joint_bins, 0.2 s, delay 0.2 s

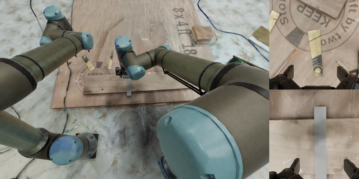R joints 116 -70 108 -128 -91 22, 440 54 68, -1 -1 -100, -7 100 0, 87. L joints 84 -72 103 -126 -89 -35, 599 382 108, 8 2 -100, -49 87 -3, 88. Camera 73 0 775, 36 1 -93, 2 -100 -1

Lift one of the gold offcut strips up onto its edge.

128 128 128 128 128 128 254 130 136 127 124 127 125 255
